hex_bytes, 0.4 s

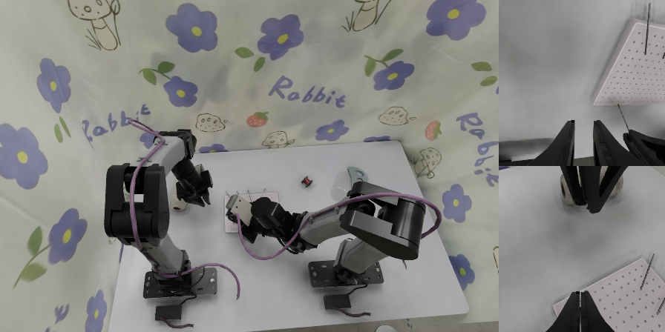R -61 820 314, -76 54 36, 42 -1 91, 1. L -143 805 359, 29 93 -23, 93 -21 31, 13. Camera 898, -1 86 52, 100 1 0

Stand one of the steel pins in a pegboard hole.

7F8802808800800800FFF800800800800800800DD0
